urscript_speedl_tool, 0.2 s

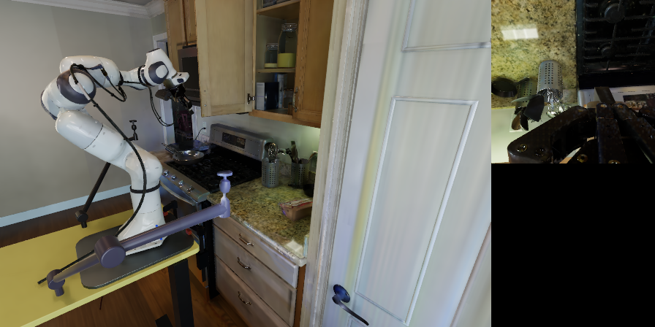R -296 192 1357, 37 86 34, -60 -6 80, 1. Camera 725, 0 34 94, 100 0 0

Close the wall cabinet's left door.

speedl(in_tool([-0.078, 0.178, -0.198, -0.07, -0.50, -0.17]), a=5)
rq_move(254)
